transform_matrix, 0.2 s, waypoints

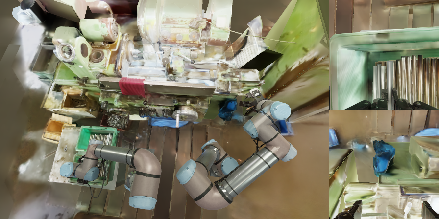R 376 -364 408, 46 2 -89, 1 100 3, 88. L -110 600 133, -1 -14 -99, 3 99 -14, 9. Camera -27 66 1363, 32 8 -95, 10 -99 -5
right matrix: -0.886 0.006 0.464 0.376 0.018 1.000 0.021 -0.364 -0.464 0.027 -0.886 0.408; gripper: 0.088
left matrix: -1.000 0.028 -0.006 -0.110 0.029 0.990 -0.137 0.600 0.002 -0.137 -0.991 0.133; gripper: 0.009

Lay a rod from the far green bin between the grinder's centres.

left matrix: -1.000 0.017 -0.005 -0.114 0.018 0.990 -0.139 0.631 0.003 -0.139 -0.990 0.236; gripper: 0.000
